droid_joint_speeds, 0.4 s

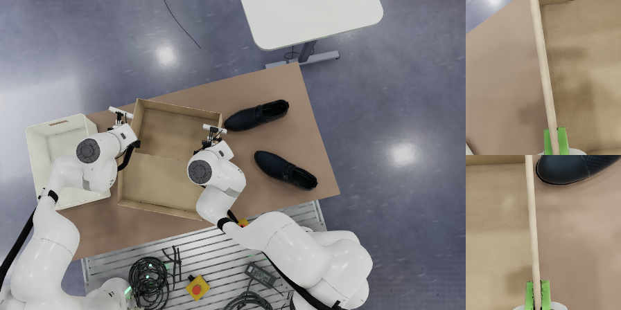R joints -8 -18 45 -138 -5 135 67, 422 -141 157, 28 -13 -95, -42 -91 0, 7. L joints -19 -1 -6 -124 2 144 2, 558 151 156, 28 -13 -95, -42 -91 0, 7. Camera 199 -155 1445, 15 -4 -99, -25 -97 0

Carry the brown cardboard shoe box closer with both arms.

[0.26, -0.25, 0.09, -0.22, 0.21, -0.03, 0.16, 1.00, -0.01, -0.42, -0.01, -0.57, -0.06, 0.15, 0.02, 1.00]
